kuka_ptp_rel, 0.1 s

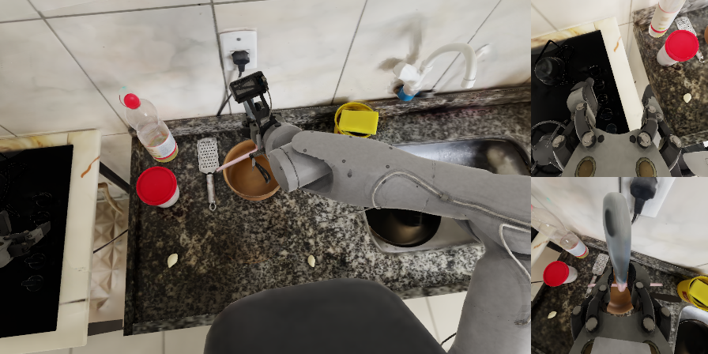R joints -151 67 160 -94 31 43 16, 590 5 270, 78 31 -55, 36 -93 -2, 25. L joints 62 29 -39 -103 -10 -23 -4, 409 524 211, 74 -19 -65, -25 -97 0, 78. Camera 185 21 908, 36 -4 -93, -12 -99 0

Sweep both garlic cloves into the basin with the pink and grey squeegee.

R: PTP_REL {A1 0.43, A2 0.27, A3 0.22, A4 -2.23, A5 -0.43, A6 -1.50, A7 0.27}
R: GRIP(0.0)
L: GRIP(78.6)
